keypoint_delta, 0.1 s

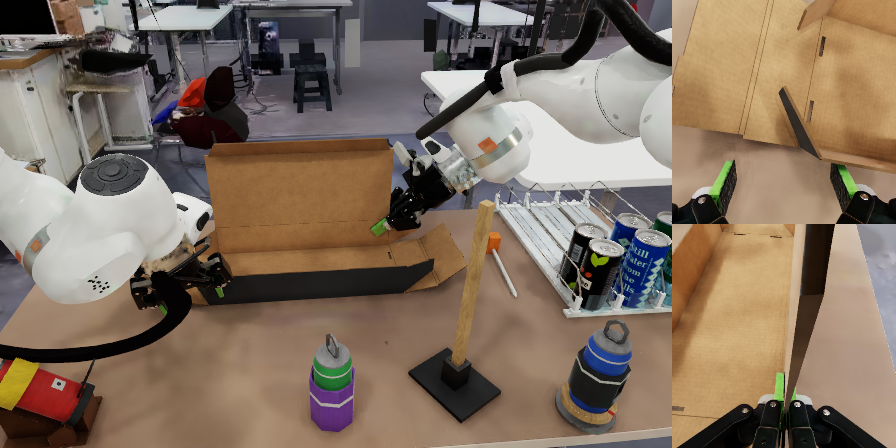R 88 518 843, -78 62 -10, -15 -3 99, 4. L -244 534 629, 1 91 43, 94 -15 30, 84. Camera 564, 0 52 86, 100 0 0

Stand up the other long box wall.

R501504497501500501501500492 L489501500510494501512505501
